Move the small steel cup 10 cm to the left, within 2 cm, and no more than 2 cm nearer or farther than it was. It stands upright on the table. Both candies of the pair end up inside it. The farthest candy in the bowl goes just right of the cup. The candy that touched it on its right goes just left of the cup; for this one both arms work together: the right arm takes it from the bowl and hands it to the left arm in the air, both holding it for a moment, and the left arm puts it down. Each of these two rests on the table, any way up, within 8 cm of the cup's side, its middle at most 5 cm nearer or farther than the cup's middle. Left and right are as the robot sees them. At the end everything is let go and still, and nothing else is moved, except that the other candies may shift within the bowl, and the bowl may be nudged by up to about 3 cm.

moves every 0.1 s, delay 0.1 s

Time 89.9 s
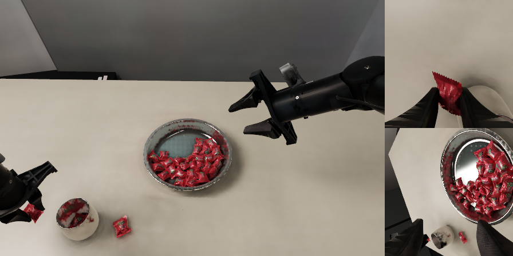C549 R520599347428566521558574466054 L416634303498600503566499575022

R505499504 L493524503500496506490
R505499504 L494521504501498504490
R504499504 L495519505501499503490
R504499504502501498500 L496516505501500503490
R504499504 L495513505501499503490
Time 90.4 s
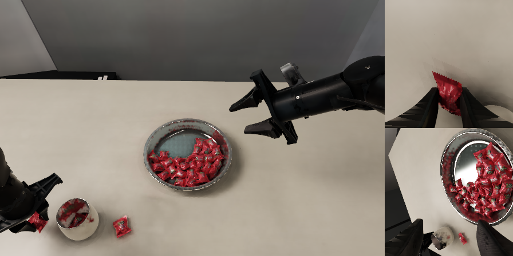C549 R521599347429567522558574466054 L414643302494600500562504578022

R504499504 L496510505502500503490
R503499503 L496509504502500503490
R503499503 L497510504
R503498503 L497511504
R503498503 L497510504
